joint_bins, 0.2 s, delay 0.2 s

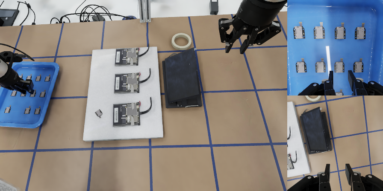R joints 90 -89 85 -88 -91 10, 512 -250 358, 0 -2 -100, -17 -99 2, 34. L joints -60 -115 -105 -50 90 32, 569 548 44, 0 -1 -100, -5 -100 1, 34. Camera 188 -11 778, 42 4 -91, -2 -100 -5

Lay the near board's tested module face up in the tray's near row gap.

128 128 128 128 128 128 100 128 128 128 128 128 128 100
